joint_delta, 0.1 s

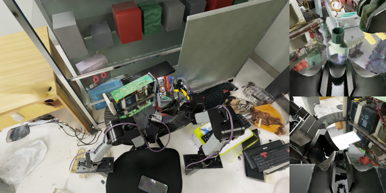R joints 9 93 26 65 -76 0, 269 -98 128, 7 100 -1, 100 -7 -3, 17. L joints -70 128 47 79 -53 -2, 284 -68 34, 96 -28 -3, -28 -96 -2, 29. Camera -184 8 929, 57 0 -82, -3 -100 -2

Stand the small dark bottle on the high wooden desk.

R524505518501543504485 L500500499502500500490
